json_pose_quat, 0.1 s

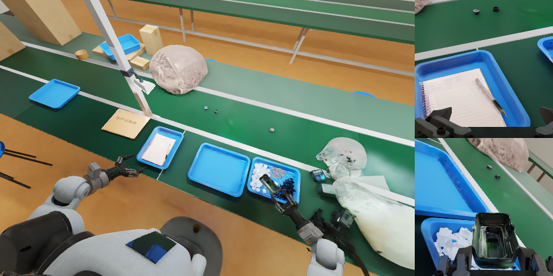R 469 -332 101, 65 69 -32, 73 -43 53, 51. L 300 360 175, 79 -17 -58, -23 -97 -3, 102. Camera 171 -101 922, 46 23 -86, 42 -91 -2
{"right": {"position": [0.469, -0.332, 0.101], "rotation": [0.066, -0.616, -0.529, -0.580], "gripper": 0.051}, "left": {"position": [0.300, 0.360, 0.175], "rotation": [0.041, 0.882, -0.112, 0.456], "gripper": 0.102}}

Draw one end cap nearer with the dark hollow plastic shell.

{"right": {"position": [0.500, -0.326, 0.107], "rotation": [0.011, -0.594, -0.560, -0.578], "gripper": 0.025}}
